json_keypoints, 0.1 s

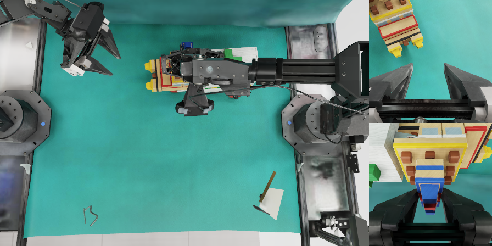R 151 -55 186, 51 5 -86, -9 100 1, 30. L 122 145 215, -27 -60 -75, -94 33 8, 46. Camera -145 -12 826, 18 -5 -98, 0 -100 5
{"right": {"points": [90.1, -61.1, 289.2, 153.1, -80.3, 185.8, 148.8, -30.3, 186.0]}, "left": {"points": [154.5, 216.8, 305.2, 90.8, 155.6, 217.6, 152.4, 134.1, 212.3]}}

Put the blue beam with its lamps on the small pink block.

{"right": {"points": [89.2, -61.2, 283.6, 150.1, -66.2, 179.9, 148.4, -46.2, 179.8]}, "left": {"points": [154.5, 216.9, 305.1, 90.9, 155.6, 217.5, 152.5, 134.1, 212.3]}}
